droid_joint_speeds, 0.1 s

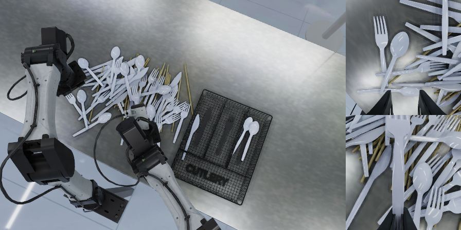R joints 60 113 82 -23 13 16, 285 189 92, 48 39 -79, 64 -77 1, 7. L joints 32 106 97 -78 -3 -29, 297 429 145, 1 8 -100, 88 -48 -3, 26. Camera 166 18 1002, 21 10 -97, 43 -90 0

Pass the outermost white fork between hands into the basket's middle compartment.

[-0.42, -0.50, -0.46, -0.24, 0.03, 0.21, 1.00, 0.32, 0.17, -0.54, 0.34, 0.18, 0.27, 0.74]
